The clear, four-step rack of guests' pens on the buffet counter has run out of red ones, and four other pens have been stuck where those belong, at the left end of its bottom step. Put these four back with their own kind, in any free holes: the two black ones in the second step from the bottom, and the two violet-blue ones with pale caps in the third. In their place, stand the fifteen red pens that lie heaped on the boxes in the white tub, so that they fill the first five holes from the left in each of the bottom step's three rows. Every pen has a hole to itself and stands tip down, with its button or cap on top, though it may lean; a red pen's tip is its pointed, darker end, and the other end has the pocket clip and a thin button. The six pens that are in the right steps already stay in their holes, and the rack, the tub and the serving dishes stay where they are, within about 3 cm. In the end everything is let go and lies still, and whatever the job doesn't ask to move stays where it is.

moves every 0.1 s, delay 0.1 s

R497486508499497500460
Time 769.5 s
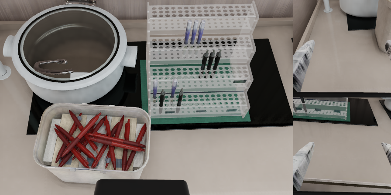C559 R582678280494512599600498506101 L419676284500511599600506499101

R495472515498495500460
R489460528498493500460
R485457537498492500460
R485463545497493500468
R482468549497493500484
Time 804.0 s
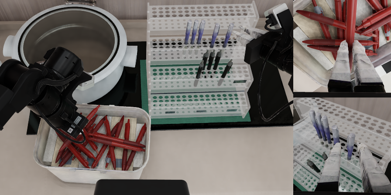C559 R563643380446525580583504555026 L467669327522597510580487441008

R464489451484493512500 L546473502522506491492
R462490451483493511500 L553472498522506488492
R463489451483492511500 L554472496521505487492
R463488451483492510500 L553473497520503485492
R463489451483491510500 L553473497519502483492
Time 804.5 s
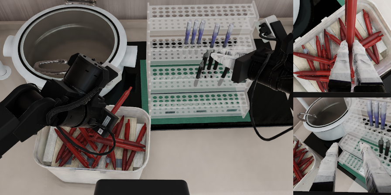C559 R544637355430533564572539558034 L489657330540582542576496435008

R462488451483490509500 L552475496517501482492
R464487451483490508500 L551476496516500482492
R471488461487492506500 L540483496511500486492
R479489471491493504500 L529489495507500489492
R489493485495496502500 L515496497503500495492
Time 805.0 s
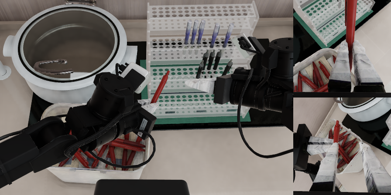C559 R528633335418537543557564552034 L511646330559554560575491435008

R496496493 L507501497
R499498498 L502502499
R499498498 L502502499
R499498499 L502502499
R500499498 L502502499
L501502499
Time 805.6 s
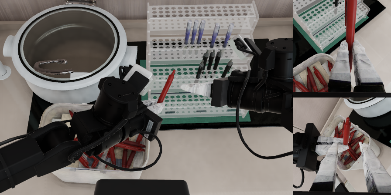C559 R526632332417537540555566552034 L513645330560551561575490435008

hold
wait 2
R491503505501500500492
R483506511502500499492
R479507513502500499495
R479510514
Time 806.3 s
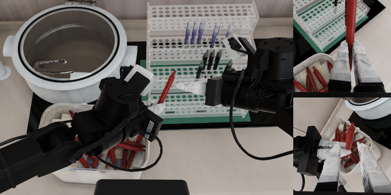C559 R523632333416537541555565553027 L513645330560551561575490434008

R486505508501500500492
R492502505501500500492
R497501503501500500477
R499499502501500501481
R500499501501500501492
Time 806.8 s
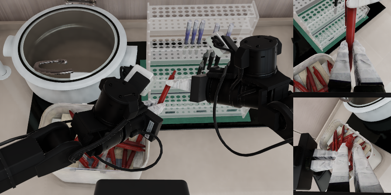C559 R517635337417538541555565553009 L513645330560551561575490435008

R500499502501500500493
R500500502500501500493
L500500500500500500515
L500500500500500500515
L500500500500500500512
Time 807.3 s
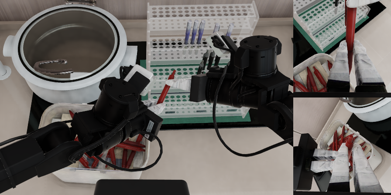C559 R517635337417537541555565553009 L513645330560551562575490435015

hold
hold
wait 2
L491494492500501501500
L482487483501502503500
R501507508507499496493 L473490481505510513523
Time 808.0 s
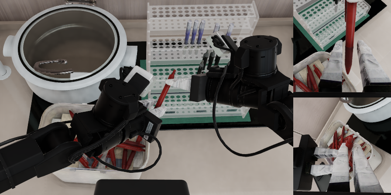C559 R517635337417537541555565552009 L512646328559553560575491434022

R503514517513498493493 L469492484508517521523
R505526530521498488493 L468500489508519524514
R507537540526498484493 L469504494508519524500
R507543543526497482493 L469507495506520524500
R506544543524497482493 L469508495505521523500
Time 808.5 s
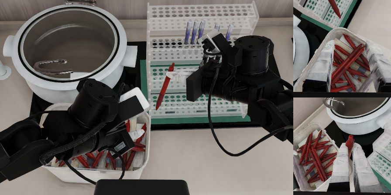C559 R519643349422536551561530573009 L499648320554569549544527414045

R499543536517498486493 L468508496504523522500
R492542530511499491493 L467511496503523522500
R488536520505499495493 L467511497502524521500
R487530513 L467513495500525520500
R491517505 L466514495499526518500
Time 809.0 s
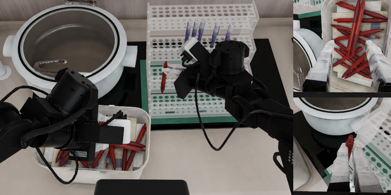C559 R518661365427538558563501578009 L485652316543584533487541410045

R496506501 L465515495497527517500
L463515495496527515500
L463516495495527512500
L469513497495520508500
L475510499495513505500
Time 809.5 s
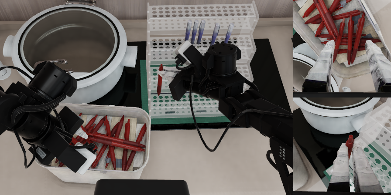C559 R516665366427538557562502578009 L469659312531595510434529431045

L487505501497505502500
L494503503
L498501502
L499500502
hold
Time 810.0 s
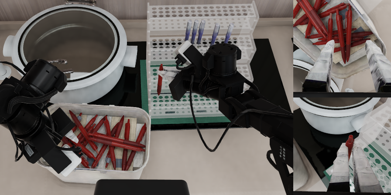C559 R516665366427538557562501578009 L465661312529596504428525436045

hold
hold
hold
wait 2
R496503500 L506505504502493505478
R491507500 L513509507503486510478
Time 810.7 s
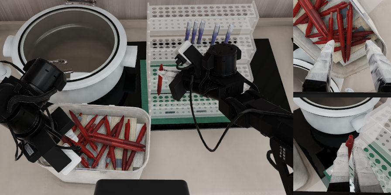C559 R516664366427538557562501578009 L464661313527596506430524433041

R493509499 L526515509507481512487
R497511500 L534519511511476512500
R500512501 L537521509514476509500
R500513501 L536522506516476506500
R500515500 L528522505513483503500
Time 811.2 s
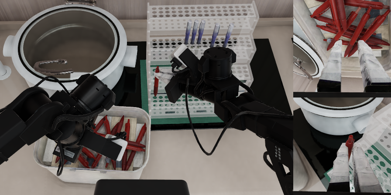C559 R514667365427537557562500579009 L474666320503595532465531412024

R500517500 L522522503509490501500
R500517501 L510521504505495501500
R500518502 L504521505
R500518503 L500514503
R499519502 L499507501
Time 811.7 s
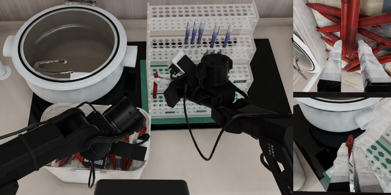C559 R513673366427537558562500579009 L481675323497590543477542412024

R500514502 L499502500500500500491
R500510501 L500500500500500500491
R501505501500501500514 L499500500500500501480
R501502501500501500514 L499500500500500501483
R500502500499500500511 L500501499499500500491
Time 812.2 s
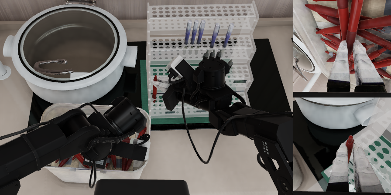C559 R513677366427537558562500578015 L481676323497590544477542412010

R501502500 L500501499500500500491
L500501500500500500491
hold
hold
hold
